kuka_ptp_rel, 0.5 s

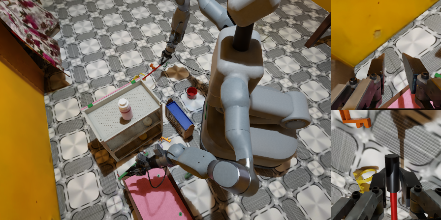R joints 43 57 -160 91 -99 -17 -6, 439 -427 175, 36 10 -93, -85 44 -28, 18. L joints 4 3 80 -113 -65 -7 -50, 443 545 353, 82 39 -41, 17 -86 -49, 23. Camera 208 707 1366, 9 -49 -87, -98 -18 0

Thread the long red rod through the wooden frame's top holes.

R: PTP_REL {A1 0.27, A2 13.12, A3 0.57, A4 -6.94, A5 -25.76, A6 -4.39, A7 0.75}
R: GRIP(0.0)
L: GRIP(24.4)
